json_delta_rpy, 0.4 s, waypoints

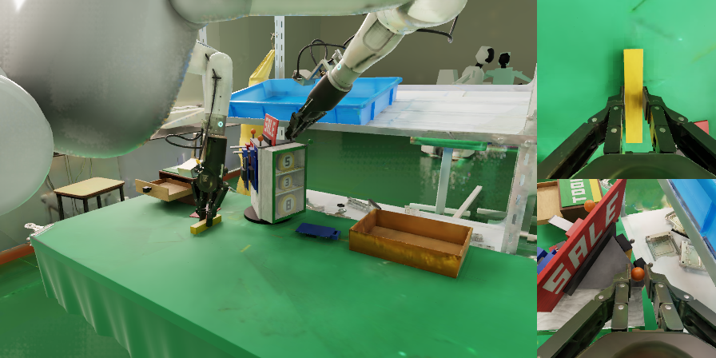R 505 -53 248, 30 69 -65, 94 -35 6, 16. L 290 101 21, -23 0 -97, 0 100 0, 20. Camera -435 -534 422, 82 49 -28, 51 -86 0

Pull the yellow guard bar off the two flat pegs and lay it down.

{"right": {"position": {"x": 2.9, "y": -1.1, "z": 2.9}, "rotation": {"roll": 0.1, "pitch": -0.4, "yaw": -0.3}, "grip": 0.16}, "left": {"position": {"x": -0.5, "y": 0.8, "z": -0.2}, "rotation": {"roll": 0.2, "pitch": 0.0, "yaw": -0.1}, "grip": 0.34}}
